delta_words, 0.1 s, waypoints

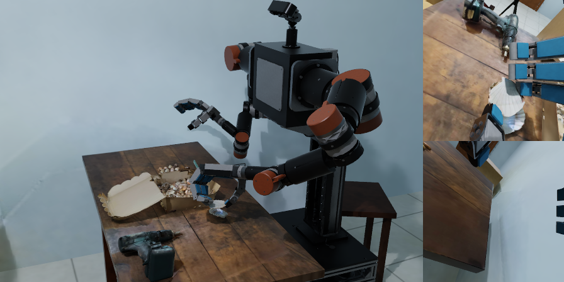R -117 728 2263, -74 62 -25, 34 2 -94, 141, tips -102 -34 150, -164 -200 127, -134 -218 125, -105 -237 123. L 22 771 1477, -17 92 -36, -98 -12 15, 25, tips -99 66 135, -100 117 136, -62 112 121, -35 126 114. Camera 859, 0 34 94, 100 0 0

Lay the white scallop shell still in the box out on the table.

R open 1m500499500 L right 25 down 19 near 50 cw 2 close 2t500500500i500501500m500499499r500500500
